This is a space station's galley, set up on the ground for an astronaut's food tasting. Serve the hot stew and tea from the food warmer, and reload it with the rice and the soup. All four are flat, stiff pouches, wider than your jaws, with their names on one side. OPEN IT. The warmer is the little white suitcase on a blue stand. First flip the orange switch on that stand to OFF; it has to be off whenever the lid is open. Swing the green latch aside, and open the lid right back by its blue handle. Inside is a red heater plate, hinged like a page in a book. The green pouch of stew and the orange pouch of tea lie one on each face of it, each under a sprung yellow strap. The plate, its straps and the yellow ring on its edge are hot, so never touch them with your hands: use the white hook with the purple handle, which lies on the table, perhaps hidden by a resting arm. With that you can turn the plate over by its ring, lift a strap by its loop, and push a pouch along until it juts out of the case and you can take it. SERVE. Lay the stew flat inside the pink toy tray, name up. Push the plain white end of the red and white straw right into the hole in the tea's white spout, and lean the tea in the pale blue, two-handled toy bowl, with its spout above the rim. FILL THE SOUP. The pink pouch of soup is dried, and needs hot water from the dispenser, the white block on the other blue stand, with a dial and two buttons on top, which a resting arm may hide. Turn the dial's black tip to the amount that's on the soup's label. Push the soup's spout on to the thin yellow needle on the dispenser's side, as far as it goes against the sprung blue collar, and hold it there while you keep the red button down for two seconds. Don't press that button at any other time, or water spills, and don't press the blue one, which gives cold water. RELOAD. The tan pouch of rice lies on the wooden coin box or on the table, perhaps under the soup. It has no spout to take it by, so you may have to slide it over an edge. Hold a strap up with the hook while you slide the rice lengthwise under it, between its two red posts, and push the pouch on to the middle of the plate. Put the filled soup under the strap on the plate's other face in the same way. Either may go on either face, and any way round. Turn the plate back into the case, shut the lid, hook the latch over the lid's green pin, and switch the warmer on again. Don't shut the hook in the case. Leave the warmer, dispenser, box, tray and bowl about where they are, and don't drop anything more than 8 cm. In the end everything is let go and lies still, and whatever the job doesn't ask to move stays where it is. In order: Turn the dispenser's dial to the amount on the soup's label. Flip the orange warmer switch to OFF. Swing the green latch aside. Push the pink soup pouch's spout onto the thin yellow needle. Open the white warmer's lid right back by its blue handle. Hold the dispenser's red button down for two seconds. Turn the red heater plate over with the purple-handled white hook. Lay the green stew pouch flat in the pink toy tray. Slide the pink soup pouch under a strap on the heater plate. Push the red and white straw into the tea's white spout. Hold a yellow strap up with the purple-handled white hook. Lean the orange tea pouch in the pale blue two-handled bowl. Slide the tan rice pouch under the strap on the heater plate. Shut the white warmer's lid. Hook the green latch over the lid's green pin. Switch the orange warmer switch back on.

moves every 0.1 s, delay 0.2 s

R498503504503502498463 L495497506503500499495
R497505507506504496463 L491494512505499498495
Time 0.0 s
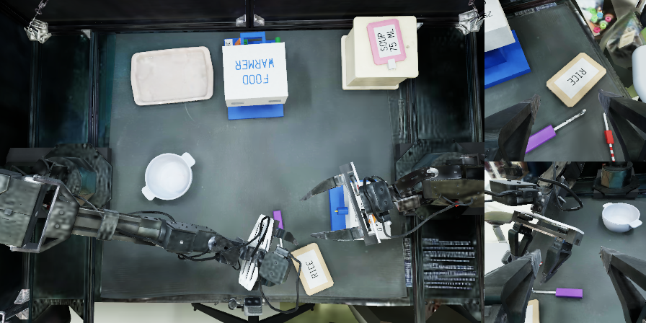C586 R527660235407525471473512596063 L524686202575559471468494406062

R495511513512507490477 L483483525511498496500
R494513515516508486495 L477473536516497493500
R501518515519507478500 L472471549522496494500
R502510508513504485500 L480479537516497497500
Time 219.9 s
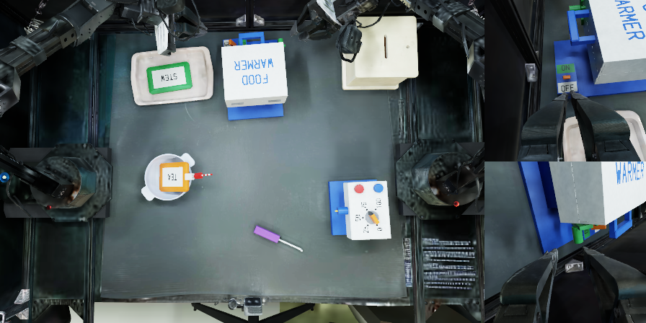C586 R527688339431568476429430508026 L477685336580560504505500400000

R495491504 L505523497497498499500
R495492503 L503516494497500500500
R496494502 L501513493497500501500
R498496501 L499512494497500502500
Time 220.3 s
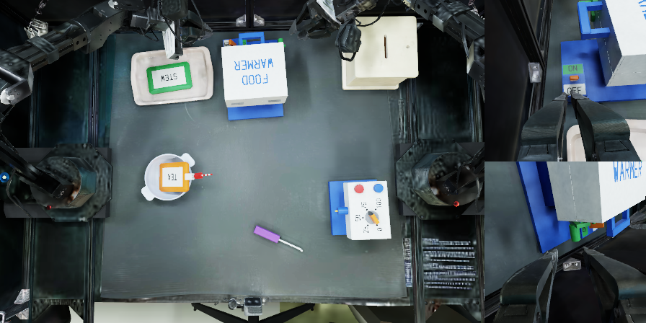C586 R526687339430568477429430507026 L479691338583556507509501400000

R499497500 L499512494497501502500
R500498500 L499511493497501501500
R500498500 L499511493497501501500
R500498500 L499508495
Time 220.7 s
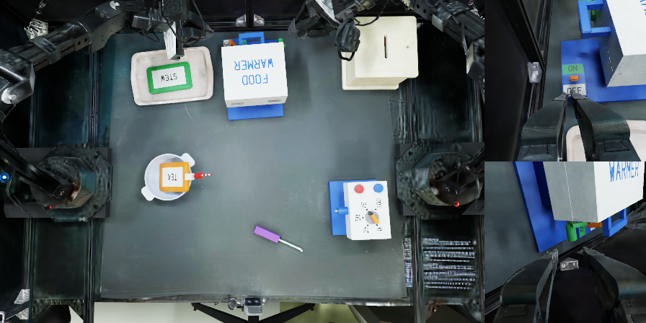C586 R525687340430568477430429507026 L479692338583556507509500400000

L499505496
L499503498
L499502499
hold
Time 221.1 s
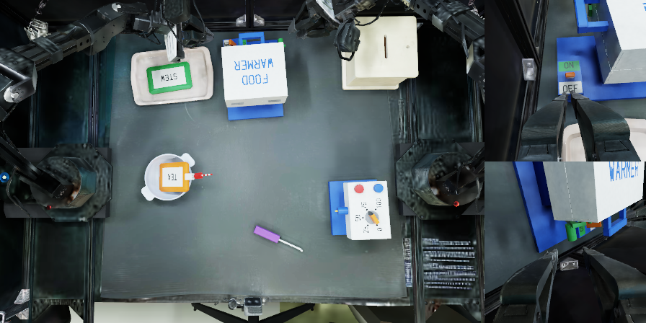C586 R525687340430568477430429507026 L479694337582557506508498400000

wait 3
R493505497499500501494
R486511495499501502494
R482515493
R483521492
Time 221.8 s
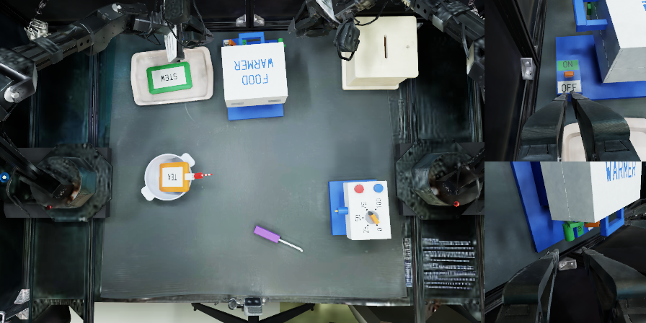C586 R524686340429567478431428507022 L479694337582557505508498400000

R487523493
R490523494
R495518495
R497516496
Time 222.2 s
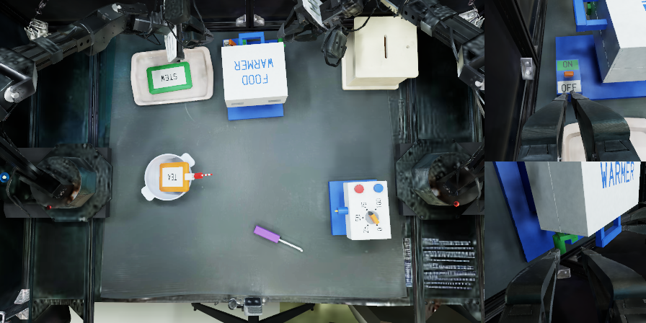C586 R518688338428566479432427507021 L479694337582557505508498400000

R495513496
R493510496
R491506496
R488503496
R486502495
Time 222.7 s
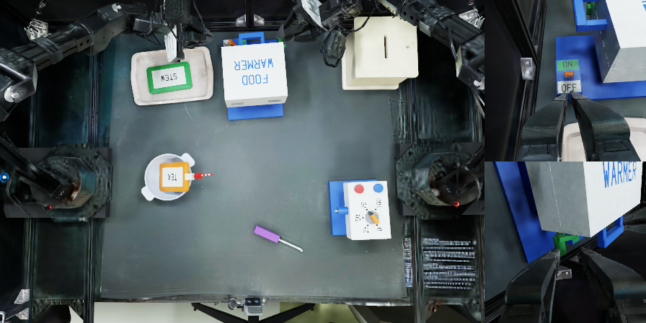C586 R518689338428566479432427508021 L479694337582557505508498400000

R486501495
R488504494
R491507494
R493509494
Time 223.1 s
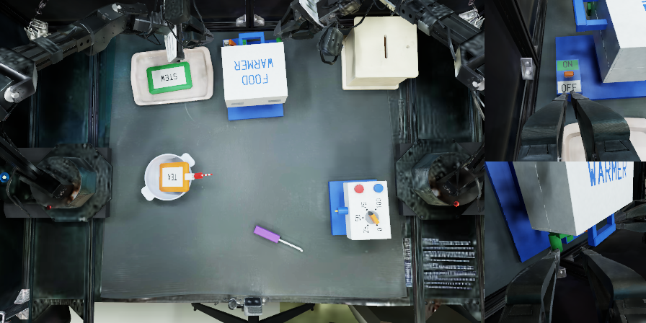C586 R516686339427566479432427508021 L479694337582557505508498400000

R494510494
R496511494
R497510495
R497511495
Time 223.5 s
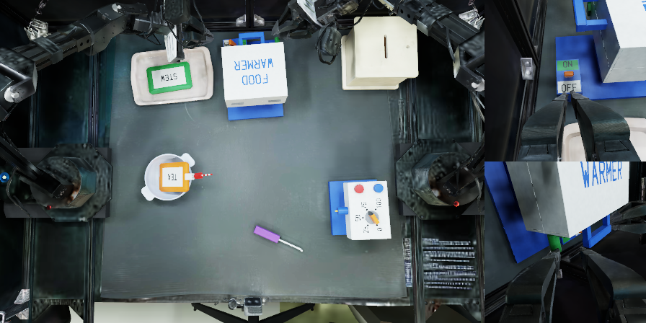C586 R515686339427565480432427508020 L479694337582557505508498400000

R497511494
R497511494
R497512494
R497512494
R497511494
R498511494
R498511495
R498511494
R498511495
R498511495
R498511495
R498510495 L507506499499500501500
R499508495 L514513499
R500504496 L520515498499500501500
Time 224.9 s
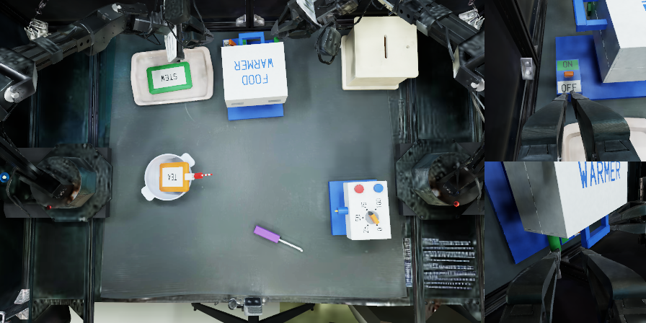C586 R515685339427565480433427508020 L479695337582557505508498400000

R501499497 L522515499499500501500
R505492499 L515509500
R510484502 L507502501
R516478507 L503498502
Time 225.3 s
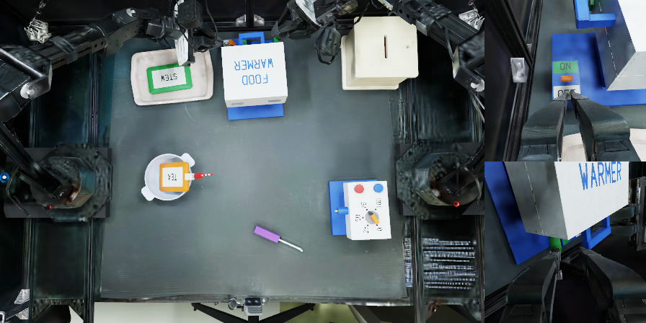C586 R515685338428566478431428508020 L485700336581559504508496400000

R521473511 L502498503
R522474514502502501500 L502498503
R520478513502502501500 L502497503
R514485511 L501499502
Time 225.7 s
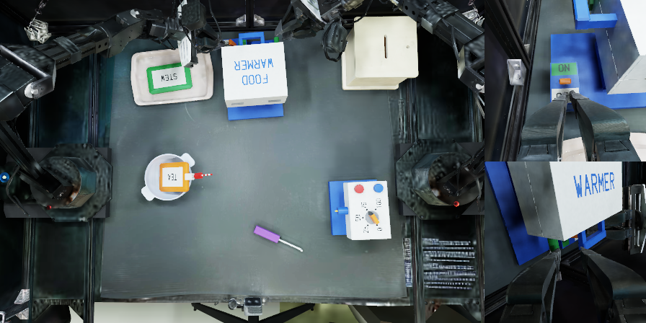C586 R517681337429566475430429508020 L486701336581559504508496400000

R509489508
R507490507
R506491507
R507491508
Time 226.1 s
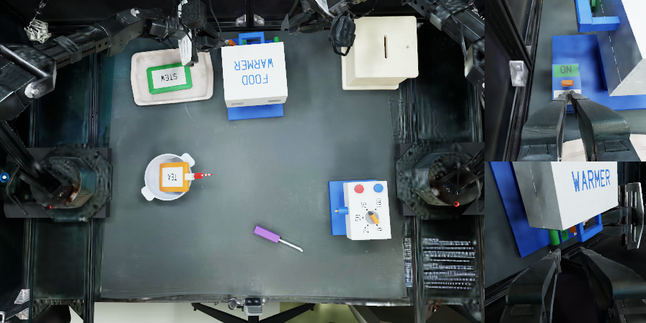C586 R520679338429566475430429508020 L486700337581559504508496400000

R507492507
R506493506
R503495504
R501498502
hold
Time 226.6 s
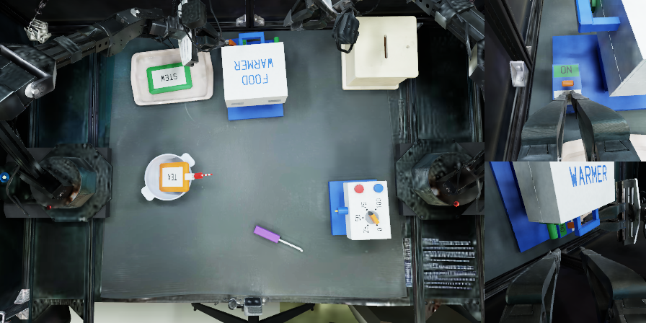C586 R521677340429566477431428508020 L486700337581558504508496400000

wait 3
R504497500500500500510 L504501500
R508494500500500500510 L508504500
R517485496500500500521 L512503500
R524479492499501500516 L515502499
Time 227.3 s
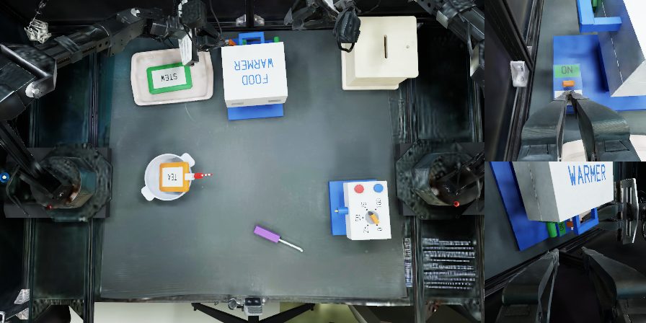C586 R522676340428566477431428507026 L486701337581558505509496400000

R532472482499501500509 L515501499
R537469474 L514502498
R535471471 L510501498
R531475472 L505500498
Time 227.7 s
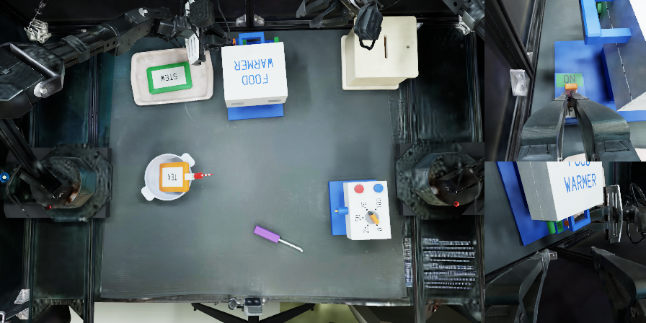C586 R531666337428566479432427507045 L491701338581558505509496400000

R523485478 L503500498
R516493484 L502500498
R509502491497500499500 L502500498
R504506495497500499500 L502501497
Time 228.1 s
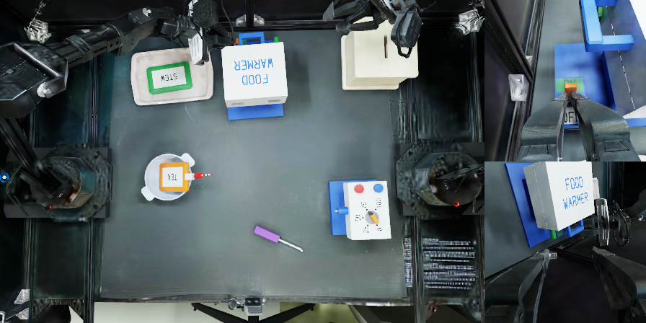C586 R541655329427566479432427506045 L492701338581558505509496400000

R501508498 L502501497
R501508498 L501500498
R501508498
R501507499
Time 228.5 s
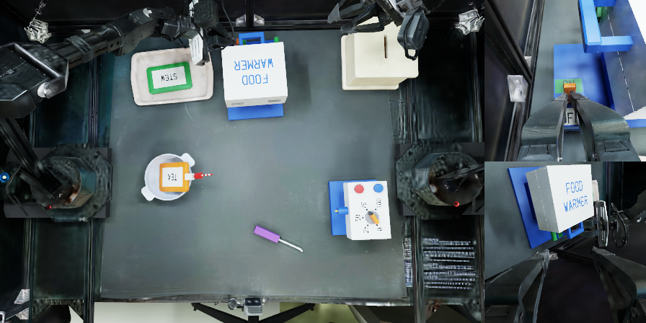C586 R542654328427566479432427506045 L492701337581558505509496400000

R500506499
R500506499
R500505500
R500504501
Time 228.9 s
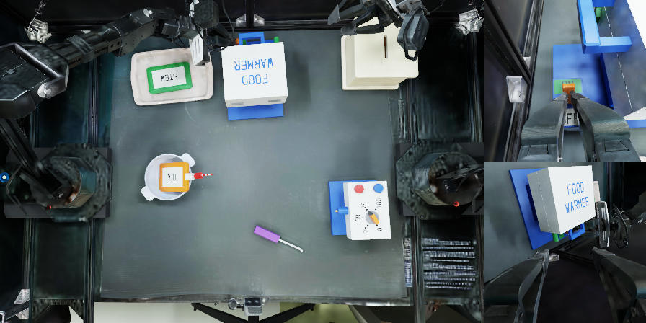C586 R542655327428566478432427507045 L492702337581559504508496400000

R500502501
hold
hold
hold
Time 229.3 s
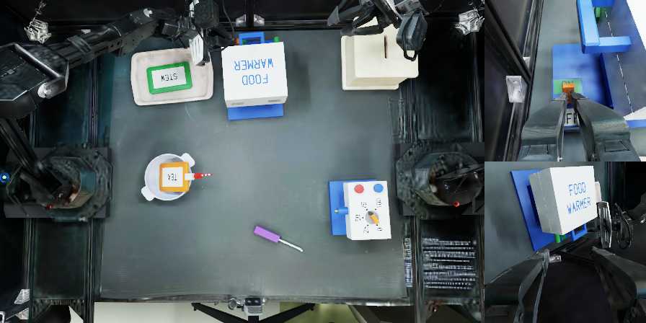C586 R542656327428566478431428508045 L492702337581559504508496400000

L497497501
L493495500
L482486500
L471478499
L459462501501499500540
L452454500501498500540
L455448497501499500534
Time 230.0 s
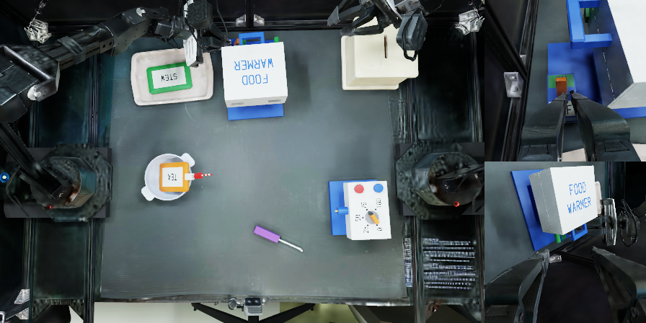C586 R542656327428566478431428508045 L488697335581559502506495400005

L460447493501499500515
L471457493
L478470495
L487485498
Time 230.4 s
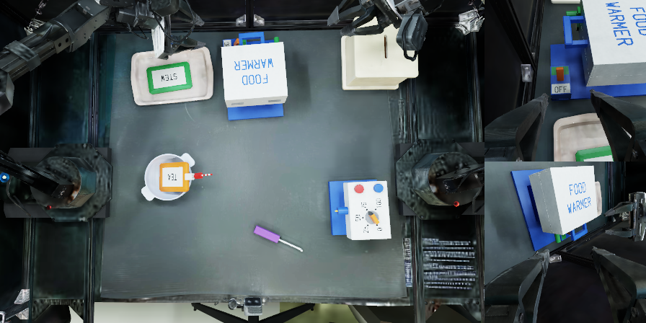C586 R542656327428566478431428508045 L474680333581559503507496400044

L492494501
L493499502
L494499502
L494499502
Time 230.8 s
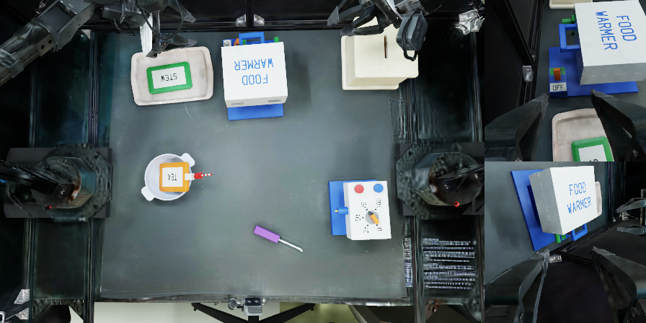C586 R542656327428566478431428508045 L471674332581559503506496400045

L496500502
L498501501
hold
hold
